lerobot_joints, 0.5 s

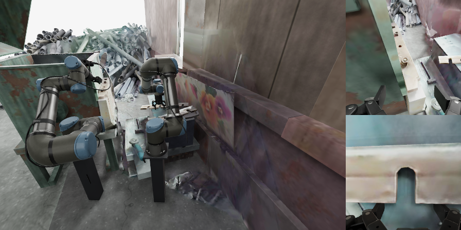R joints -73 -122 -98 -52 88 21, 630 -234 3, 0 -6 -100, -7 -100 6, 88. L joints -69 -18 -134 -66 83 13, 259 198 406, 80 15 -59, 11 -99 -10, 87. Camera -829 -426 742, 88 3 -48, 4 -100 0
{"right_j1.pos": -72.5, "right_j2.pos": -122.1, "right_j3.pos": -98.3, "right_j4.pos": -51.7, "right_j5.pos": 88.1, "right_j6.pos": 21.4, "right_grip.pos": 100, "left_j1.pos": -69.3, "left_j2.pos": -18.1, "left_j3.pos": -133.6, "left_j4.pos": -65.7, "left_j5.pos": 83.1, "left_j6.pos": 13.2, "left_grip.pos": 100}

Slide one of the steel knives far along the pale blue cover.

{"right_j1.pos": -72.8, "right_j2.pos": -124.4, "right_j3.pos": -93.9, "right_j4.pos": -53.6, "right_j5.pos": 88.1, "right_j6.pos": 21.2, "right_grip.pos": 100, "left_j1.pos": -69.3, "left_j2.pos": -18.1, "left_j3.pos": -133.6, "left_j4.pos": -65.7, "left_j5.pos": 83.1, "left_j6.pos": 13.2, "left_grip.pos": 100}
